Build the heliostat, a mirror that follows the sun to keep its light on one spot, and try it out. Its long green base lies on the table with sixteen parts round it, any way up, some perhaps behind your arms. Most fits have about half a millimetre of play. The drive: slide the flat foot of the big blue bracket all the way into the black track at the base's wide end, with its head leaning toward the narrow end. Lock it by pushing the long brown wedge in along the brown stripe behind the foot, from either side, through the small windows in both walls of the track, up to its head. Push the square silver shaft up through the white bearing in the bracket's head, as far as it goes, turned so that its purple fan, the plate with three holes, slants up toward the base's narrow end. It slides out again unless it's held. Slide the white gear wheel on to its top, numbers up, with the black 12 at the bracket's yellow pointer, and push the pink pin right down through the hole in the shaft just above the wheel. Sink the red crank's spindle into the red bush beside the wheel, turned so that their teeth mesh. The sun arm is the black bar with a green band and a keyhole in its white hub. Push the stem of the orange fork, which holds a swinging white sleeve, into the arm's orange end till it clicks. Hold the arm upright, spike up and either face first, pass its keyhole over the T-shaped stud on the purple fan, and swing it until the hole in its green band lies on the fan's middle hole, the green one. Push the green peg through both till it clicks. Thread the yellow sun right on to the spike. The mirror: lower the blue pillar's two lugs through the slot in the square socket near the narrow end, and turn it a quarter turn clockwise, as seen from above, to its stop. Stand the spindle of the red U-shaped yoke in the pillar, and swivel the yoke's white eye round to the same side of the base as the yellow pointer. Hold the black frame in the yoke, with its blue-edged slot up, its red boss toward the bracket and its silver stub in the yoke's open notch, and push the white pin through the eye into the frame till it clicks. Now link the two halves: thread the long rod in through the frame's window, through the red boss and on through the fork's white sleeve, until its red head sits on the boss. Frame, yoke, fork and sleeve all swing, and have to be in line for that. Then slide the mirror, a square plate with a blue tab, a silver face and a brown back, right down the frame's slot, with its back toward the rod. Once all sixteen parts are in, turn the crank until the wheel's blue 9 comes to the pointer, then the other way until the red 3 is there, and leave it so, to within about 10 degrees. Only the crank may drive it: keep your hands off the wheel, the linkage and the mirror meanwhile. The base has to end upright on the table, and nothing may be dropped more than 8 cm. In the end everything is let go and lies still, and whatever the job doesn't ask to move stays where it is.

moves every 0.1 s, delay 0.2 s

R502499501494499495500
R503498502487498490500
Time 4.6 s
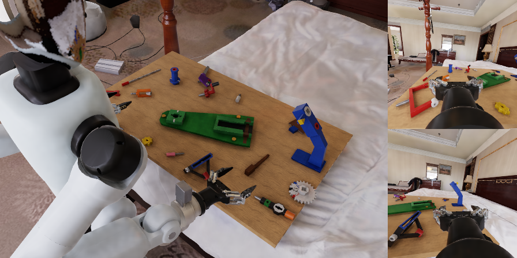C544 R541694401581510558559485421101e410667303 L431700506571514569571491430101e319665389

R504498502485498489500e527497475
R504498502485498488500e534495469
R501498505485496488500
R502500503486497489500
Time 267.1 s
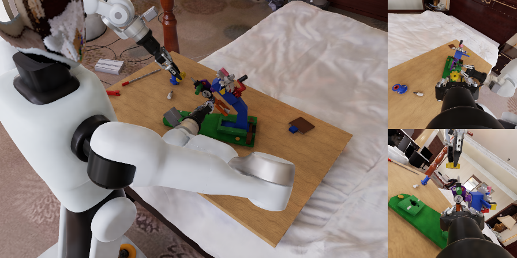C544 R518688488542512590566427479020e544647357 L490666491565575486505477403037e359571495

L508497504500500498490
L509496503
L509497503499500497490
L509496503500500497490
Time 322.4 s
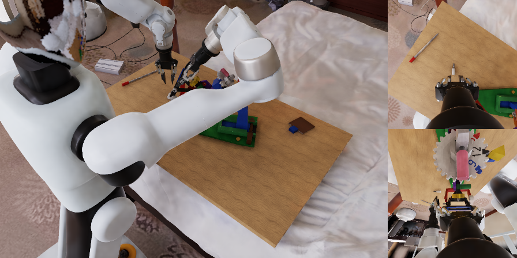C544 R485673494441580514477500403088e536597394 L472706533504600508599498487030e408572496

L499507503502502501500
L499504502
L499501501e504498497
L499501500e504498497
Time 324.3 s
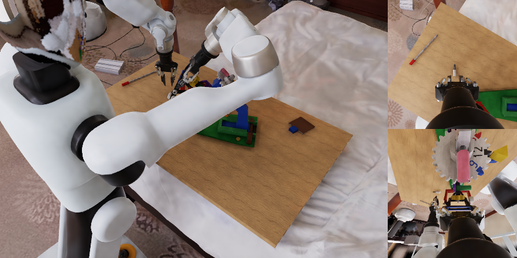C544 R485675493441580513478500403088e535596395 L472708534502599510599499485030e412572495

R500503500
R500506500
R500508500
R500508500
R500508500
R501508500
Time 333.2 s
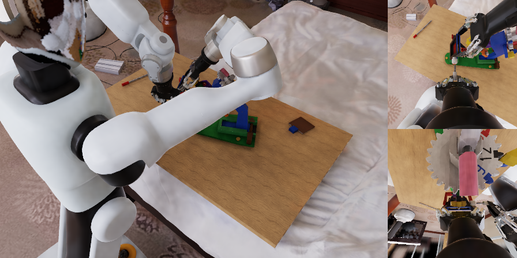C544 R485681494441580513478500402088e535598396 L479684465506596527598500479015e412559483

Le500503504
hold
hold
hold
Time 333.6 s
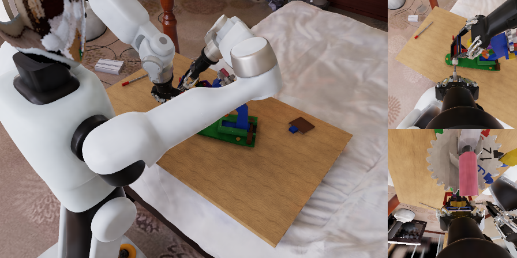C544 R485681494441580513478500402088e535598396 L479684465506596528598500480015e413560483

L501500503
L502500506
L501500507
L501501507
L501501507
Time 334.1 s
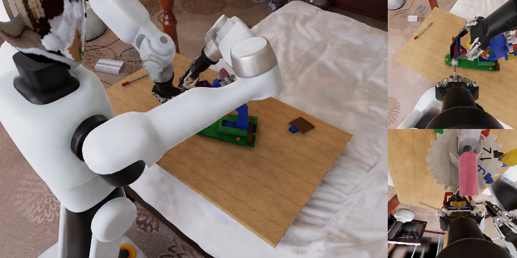C544 R485681494441580513478500402088e535598396 L479684466506596528598500479015e413560484

L501501507e497505507
L501500507e497505507
L502500507
L502500507
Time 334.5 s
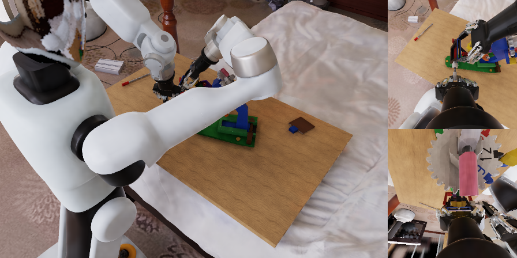C544 R485681494441580513478500402088e535598396 L480684470506596528598500480015e412561485

L501500508
L501500508
L502500508
L502500509
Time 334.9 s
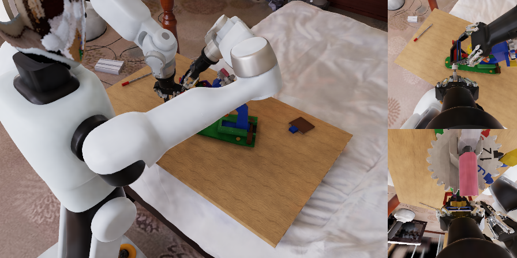C544 R485681494441580513478500403088e535598396 L480684472506596528598500479015e411562486

L502500510
L500500500500500500490
L500500500
L500500500
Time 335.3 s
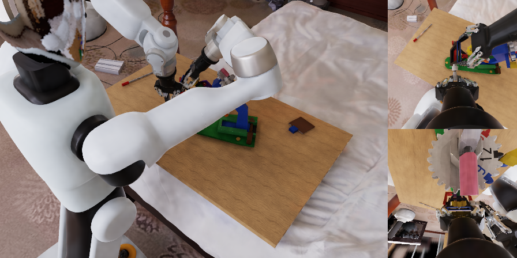C544 R485681494441580514478500403088e535598396 L480684472505596527598500479015e410562487

hold
hold
R499502498499499500490 L501500503
R499502497 L501499505
R499502497 L502499507
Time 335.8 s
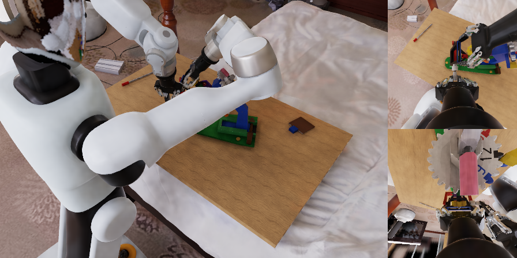C544 R485681493441580513478500402088e535598396 L480684473505596527598500479015e410562487

R500503497499500500490 L503498508
R499503496 L504498508501500499490
R499503495498499500490 L505498510
R499503495 L504498510
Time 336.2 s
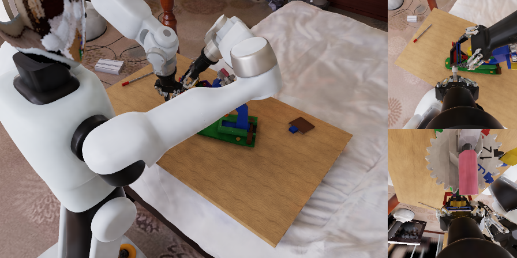C544 R485681493441580513478500402088e535598396 L480684473505596526598501478015e410562487

R500500500500500500490 L500500500500500500490
hold
hold
hold
